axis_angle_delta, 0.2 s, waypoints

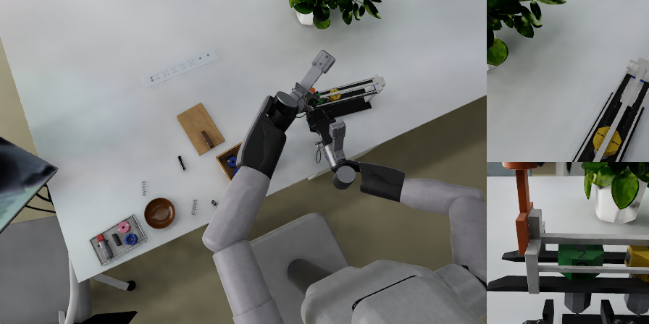R 551 -237 83, 97 -16 -17, -16 -99 1, 42. L 583 -199 215, 30 -64 -71, -91 -42 0, 23. Camera 283 172 1120, 20 -9 -98, -41 -91 0

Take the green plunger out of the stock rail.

right position: 1.1 -0.3 0.1; rotation: -0.27 -0.41 -0.87 0.2; gripper: 4.4
left position: 0.1 0.0 0.5; rotation: -0.99 0.12 0.12 0.1; gripper: 0.8
